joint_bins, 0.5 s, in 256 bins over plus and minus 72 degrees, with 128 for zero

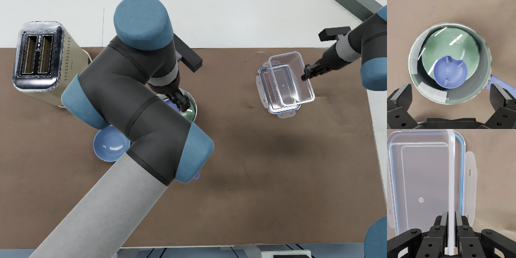R joints -193 -47 64 -103 -83 -25, 766 -422 110, -4 14 -99, 20 -97 -14, 7. L joints -218 -58 64 -97 -91 7, 643 65 237, -1 -2 -100, -72 -70 3, 84. Camera 455 7 757, 18 -2 -98, 0 -100 2

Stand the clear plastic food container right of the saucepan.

128 128 129 128 128 128 0 128 128 128 128 128 128 254
